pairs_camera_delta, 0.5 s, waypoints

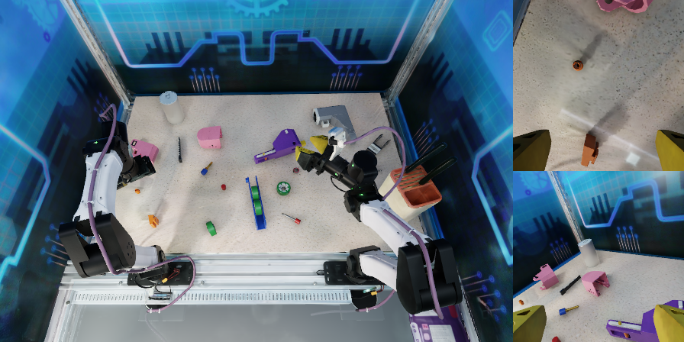R 146 -77 846, -72 -59 36, 67 -45 59, 69. L -379 19 910, -12 29 95, 88 -42 24, 70. Camera 951, -2 -49 -87

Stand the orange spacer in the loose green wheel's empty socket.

R: position x=+0 y=+0 z=+0 grip=+2 | L: position x=-39 y=+19 z=+48 rotation rx=-3.1 ry=+2.2 rz=-2.1 grip=+1
